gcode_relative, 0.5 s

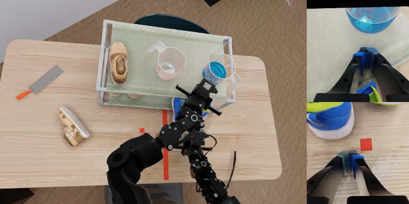R 246 -83 19, 66 -4 -75, -7 -100 -1, 0. L 388 -87 200, 70 -44 -56, -53 -85 -1, 0. Camera 155 199 864, 27 -17 -95, -2 -99 17

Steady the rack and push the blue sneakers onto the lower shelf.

T1 G91 G1 X26.3 Y17.7 Z6.5 A0.5 B1.3 C-1.4 S0.0
T2 G91 G1 X0.0 Y0.0 Z0.0 A0.2 B0.0 C-0.1 S0.0
